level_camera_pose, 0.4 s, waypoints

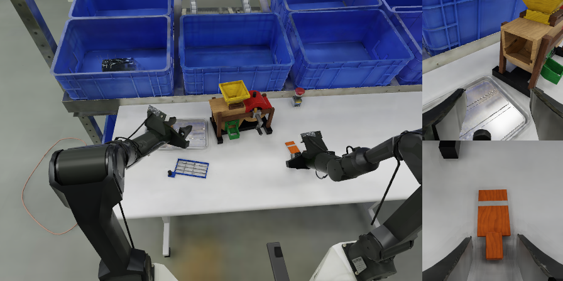R 306 716 509, -17 71 69, 97 0 25, 41. L -97 601 549, 54 34 77, 82 0 -57, 59. Camera 733, 0 78 63, 100 0 0
R577679377483571569597500525041 L476650387554534577582500443059

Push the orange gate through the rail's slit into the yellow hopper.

R576680378483570569597499525040
